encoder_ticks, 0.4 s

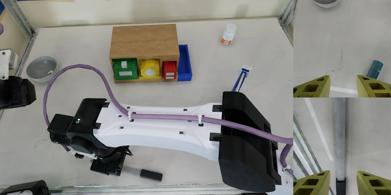R joints 75 131 114 -74 1 0, 113 119 61, 0 -3 -100, 97 -25 1, 29. L joints 10 57 61 -63 0 2, 238 342 211, 50 8 -86, 15 -99 -1, 29. Camera -41 14 619, 54 4 -84, -1 -100 -5
2907,3543,3343,1204,2056,2052,29,2158,2700,2742,1327,2053,2066,29

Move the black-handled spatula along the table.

2906,3544,3346,1191,2056,2051,30,2158,2700,2742,1327,2053,2066,30
